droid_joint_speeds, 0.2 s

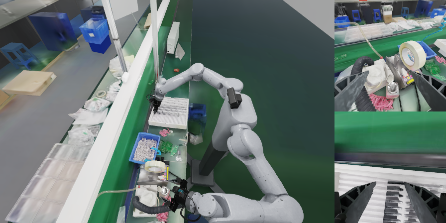R joints -2 -45 -24 -67 128 47 -17, 546 -254 89, 24 17 -96, 5 -98 -17, 53. L joints 153 -35 -160 -118 -57 42 -37, 354 406 289, 74 -30 -60, -36 -93 1, 78. Camera 331 566 1117, 8 -63 -77, -99 -12 0

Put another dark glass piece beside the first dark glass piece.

[-0.01, -0.01, 0.00, 0.02, 0.00, 0.00, 0.00, 0.32, 0.00, 0.00, 0.00, 0.00, 0.00, 0.00, 0.00, 0.00]
